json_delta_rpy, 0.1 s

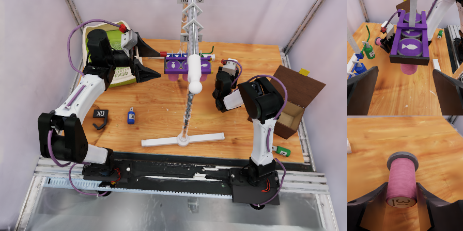R 491 -230 69, 91 -40 -14, -36 -91 21, 40. L 311 109 332, 13 -99 0, -99 -13 0, 87. Camera -193 27 921, 46 2 -89, 6 -100 1

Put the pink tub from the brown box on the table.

{"right": {"position": {"x": -1.7, "y": 2.0, "z": -13.9}, "rotation": {"roll": 1.1, "pitch": -1.3, "yaw": -0.8}, "grip": 0.28}}
